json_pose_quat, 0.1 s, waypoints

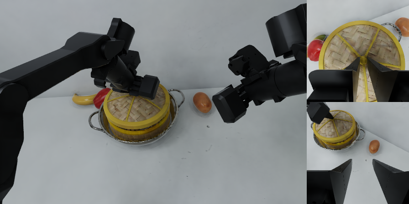R 367 -165 221, 56 38 -74, 56 -83 0, 40. L 487 79 157, 44 -19 -88, -41 -91 -1, 11. Camera 35 3 549, 71 3 -70, -3 -100 -8
{"right": {"position": [0.367, -0.165, 0.221], "rotation": [0.106, -0.892, -0.270, -0.347], "gripper": 0.040}, "left": {"position": [0.487, 0.079, 0.157], "rotation": [0.046, 0.948, -0.205, 0.240], "gripper": 0.011}}

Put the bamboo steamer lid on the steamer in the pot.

{"right": {"rotation": [0.104, -0.895, -0.265, -0.343]}, "left": {"position": [0.488, 0.079, 0.152], "rotation": [0.047, 0.949, -0.198, 0.243], "gripper": 0.000}}
